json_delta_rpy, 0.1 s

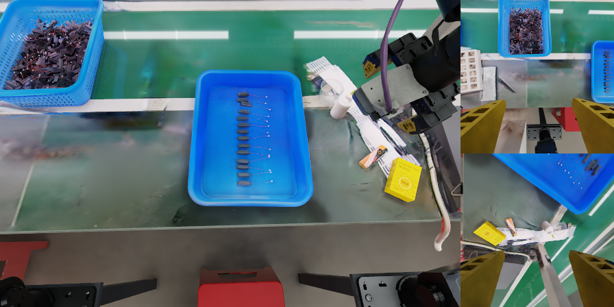R 322 -288 197, 24 4 -97, 86 45 23, 92. L 274 392 317, 50 -1 -87, 1 -100 2, 93. Camera 62 0 547, 41 -2 -91, -3 -100 1

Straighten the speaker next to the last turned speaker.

{"right": {"position": {"x": 3.5, "y": 6.2, "z": -1.2}, "rotation": {"roll": 0.8, "pitch": 0.4, "yaw": -3.6}, "grip": 0.94}}
